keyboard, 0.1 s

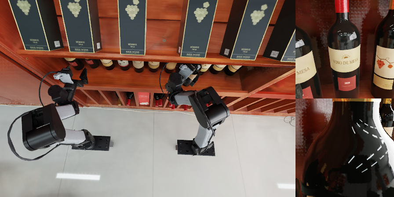R 263 678 420, 76 0 65, 65 0 -76, 97. L -382 663 401, 13 0 99, 99 0 -13, 90. Camera 837, 1 94 33, 100 -1 0

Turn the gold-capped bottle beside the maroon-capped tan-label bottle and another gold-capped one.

R> x41
